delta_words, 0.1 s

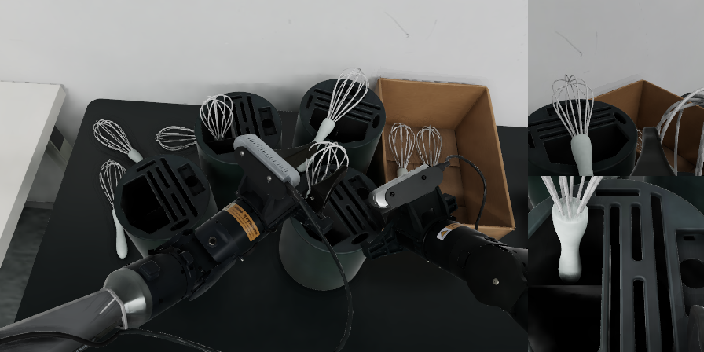R 172 576 249, -34 70 63, 87 -2 49, 0. L 80 488 280, 75 10 66, 66 -7 -74, 46. Camera 800, 0 88 47, 100 0 0

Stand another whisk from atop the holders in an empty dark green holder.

R right 3 down 19 near 8 tipnear 3 tipright 1 L left 1 down 29 near 13 tipaway 1 cw 2 tipright 2 close 6
